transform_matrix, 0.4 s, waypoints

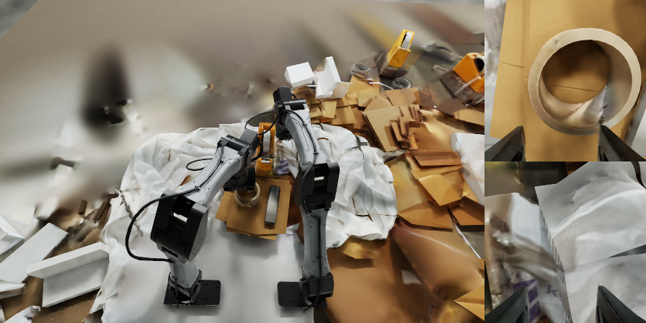R 527 -164 166, 34 -34 -88, -13 -94 32, 47. L 302 35 151, 5 -8 -100, 0 -100 8, 50. Camera -93 41 916, 55 -1 -83, 2 -100 2
right matrix: 0.932 -0.127 0.340 0.527 -0.003 -0.939 -0.343 -0.164 0.363 0.318 -0.876 0.166; gripper: 0.047
left matrix: 0.999 -0.002 0.049 0.302 0.002 -0.997 -0.082 0.035 0.049 0.082 -0.995 0.151; gripper: 0.050

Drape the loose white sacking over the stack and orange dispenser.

right matrix: 0.931 -0.123 0.343 0.528 0.001 -0.940 -0.340 -0.165 0.364 0.317 -0.876 0.167; gripper: 0.046
left matrix: 1.000 -0.005 0.003 0.265 -0.003 -0.900 -0.436 -0.015 0.005 0.436 -0.900 0.164
